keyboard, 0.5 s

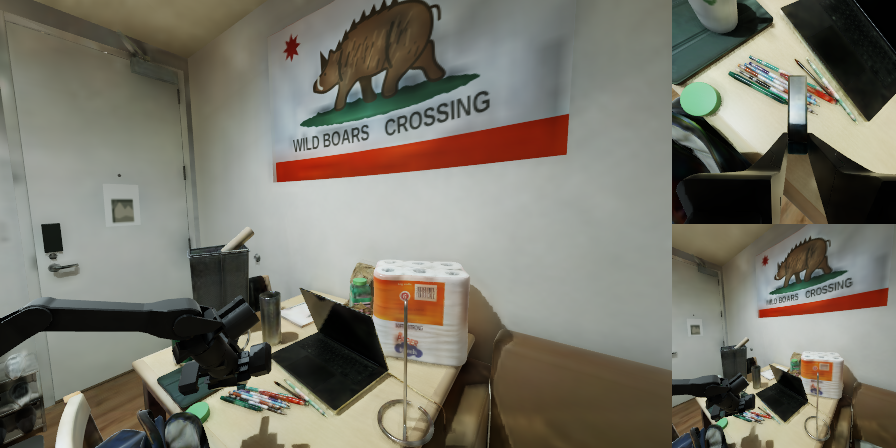R -225 416 576, 14 82 55, 97 -22 7, 14. Camera 558, 0 10 100, 100 1 0

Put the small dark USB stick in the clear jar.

> a64 r63 w66 i1 q15 l14 x14
